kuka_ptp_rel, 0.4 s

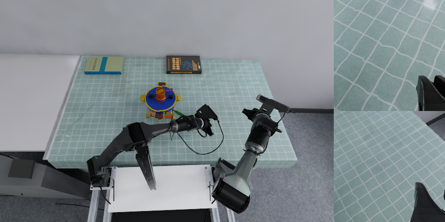R joints -35 48 -51 1 51 0, 205 -436 284, 59 -41 -70, -56 -83 1, 25. L joints -70 133 -109 13 28 -16, 254 -260 90, 33 -58 -74, -87 -49 -1, 10. Camera -194 -8 968, 52 -2 -85, -1 -100 2

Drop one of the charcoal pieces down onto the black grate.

R: PTP_REL {A1 1.06, A2 0.79, A3 -0.18, A4 2.21, A5 0.55, A6 -0.57}
R: GRIP(25.4)
L: PTP_REL {A1 1.87, A2 -4.13, A3 -0.56, A4 2.19, A5 6.70, A6 -4.75}
L: GRIP(0.0)
